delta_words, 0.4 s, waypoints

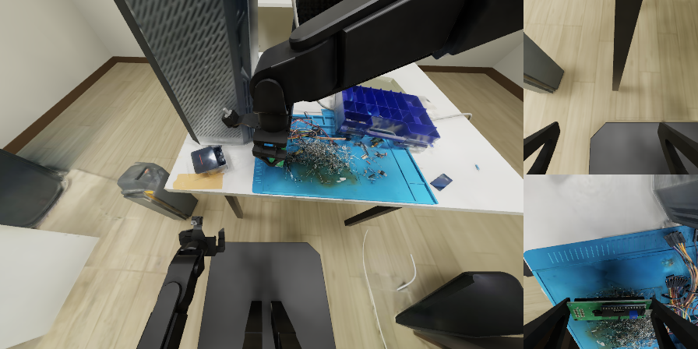R 32 289 237, 9 100 3, 20 -5 98, 79. L -194 581 89, 0 76 65, 100 0 -1, 99. Base. Camera 349, 0 87 50, 100 0 0

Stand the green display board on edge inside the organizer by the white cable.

R right 49 up 27 away 21 tipaway 2 cw 1 tipleft 13 close 11 L away 1 cw 1 B500500500
